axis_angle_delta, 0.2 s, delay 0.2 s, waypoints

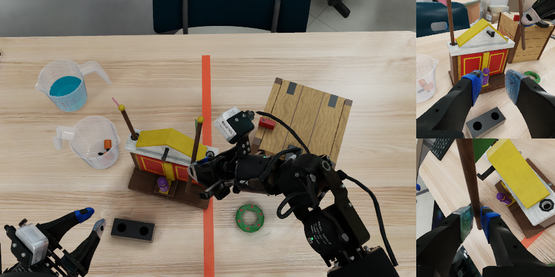R 263 24 191, 28 79 -54, 62 -58 -52, 7. L 185 178 178, 75 -66 -7, -65 -75 12, 24. Camera 1 2 865, 43 0 -90, 0 -100 0

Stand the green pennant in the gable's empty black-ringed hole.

right position: 2.8 -1.6 1.5; rotation: -0.24 -0.96 0.12 14.8; gripper: 0.0
left position: 0.8 1.7 0.4; rotation: 0.71 -0.21 -0.67 2.2; gripper: 2.5
